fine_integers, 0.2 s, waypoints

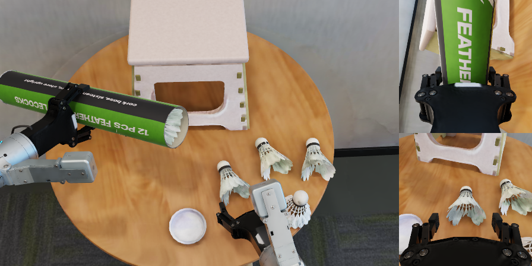R 469 -67 64, 82 30 -50, 34 -94 1, 70. L 610 215 151, 78 -52 -36, -47 -10 -87, 67. Camera 157 4 859, 50 1 -87, 1 -100 -1
46900,-6732,6424,-25391,-4541,-14739,6961,61020,21467,15137,-14518,18308,-15250,6718

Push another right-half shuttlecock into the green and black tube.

46625,-6842,5426,-25431,-4368,-14655,7060,60992,21453,15121,-14517,18316,-15254,2564
